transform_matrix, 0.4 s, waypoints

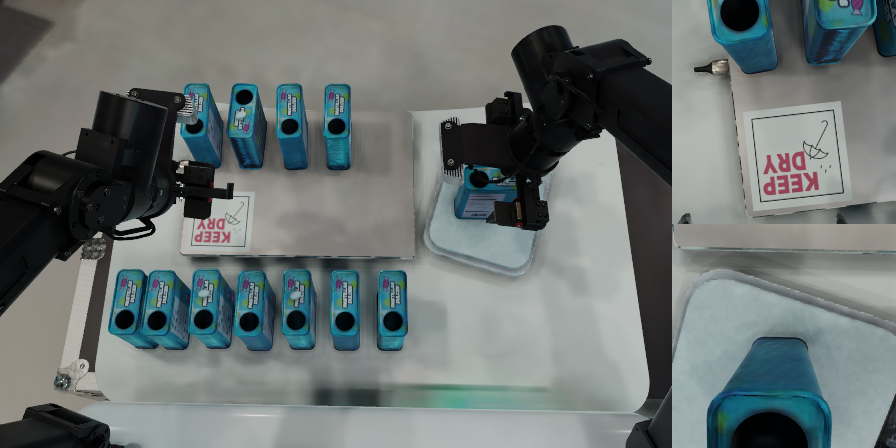R 342 -156 117, -2 27 -96, 100 2 -1, 86. L 312 224 180, 46 -4 -89, -10 -100 -1, 51. Camera 0 1 872, 36 5 -93, 3 -100 -4
right matrix: -0.012 1.000 -0.019 0.342 0.962 0.017 0.274 -0.156 0.274 -0.015 -0.962 0.117; gripper: 0.086
left matrix: 0.881 -0.099 0.462 0.312 -0.091 -0.995 -0.039 0.224 0.464 -0.008 -0.886 0.180; gripper: 0.051

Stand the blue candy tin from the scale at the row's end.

right matrix: -0.007 1.000 -0.013 0.343 0.967 0.010 0.255 -0.159 0.255 -0.011 -0.967 0.115
left matrix: 0.882 -0.099 0.461 0.312 -0.092 -0.995 -0.039 0.224 0.462 -0.008 -0.887 0.180
